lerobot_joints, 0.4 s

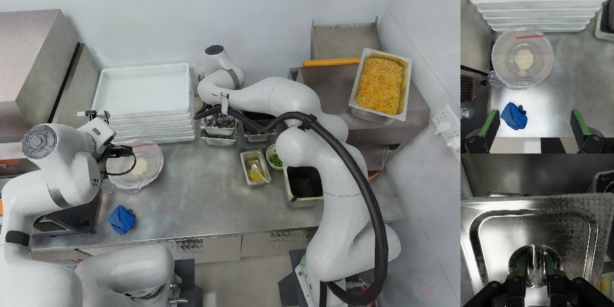R joints 12 45 22 -70 -17 111 42, 667 27 184, 0 0 -100, -9 -100 0, 25. L joints 6 -62 7 -160 2 126 11, 345 376 395, 47 1 -89, 0 -100 -1, 91. Camera -123 23 1099, 53 -3 -85, -8 -100 -2
{"right_j1.pos": 12.1, "right_j2.pos": 44.7, "right_j3.pos": 22.5, "right_j4.pos": -69.8, "right_j5.pos": -16.8, "right_j6.pos": 111.5, "right_j7.pos": 42.1, "right_grip.pos": 28, "left_j1.pos": 6.0, "left_j2.pos": -62.2, "left_j3.pos": 7.1, "left_j4.pos": -160.3, "left_j5.pos": 2.4, "left_j6.pos": 125.6, "left_j7.pos": 11.4, "left_grip.pos": 100}

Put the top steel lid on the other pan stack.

{"right_j1.pos": 12.0, "right_j2.pos": 44.4, "right_j3.pos": 22.6, "right_j4.pos": -70.0, "right_j5.pos": -16.4, "right_j6.pos": 111.2, "right_j7.pos": 42.0, "right_grip.pos": 28, "left_j1.pos": 6.0, "left_j2.pos": -62.2, "left_j3.pos": 7.1, "left_j4.pos": -160.3, "left_j5.pos": 2.4, "left_j6.pos": 125.6, "left_j7.pos": 11.4, "left_grip.pos": 100}
